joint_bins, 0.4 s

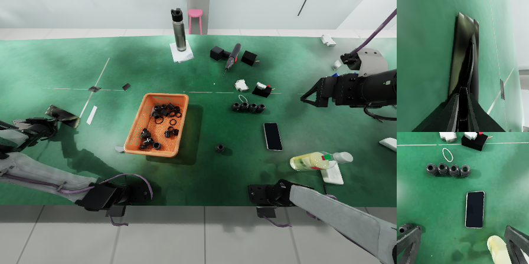R joints -13 73 89 -79 -7 -11, 271 -353 312, 48 1 -88, -1 -100 -2, 90. L joints 64 141 91 12 35 -43, 348 800 32, 80 32 -51, 58 -18 80, 9. Camera 53 3 569, 39 0 -92, 1 -100 0

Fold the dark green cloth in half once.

128 128 128 128 128 128 255 128 128 128 129 127 128 69
